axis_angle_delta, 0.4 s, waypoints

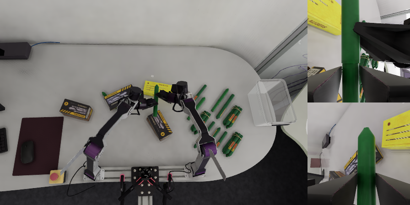R 435 -77 179, 37 73 -58, -6 -60 -80, 25. L 383 -60 175, 22 -78 -59, -4 -61 79, 24. Camera -7 14 1301, 33 -6 -94, -2 -100 5

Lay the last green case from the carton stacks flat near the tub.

right position: 0.3 0.0 0.0; rotation: 0.13 -0.99 0.00 0.6; gripper: 0.0
left position: -0.1 0.0 0.0; rotation: 0.50 0.84 -0.18 0.3; gripper: 4.1
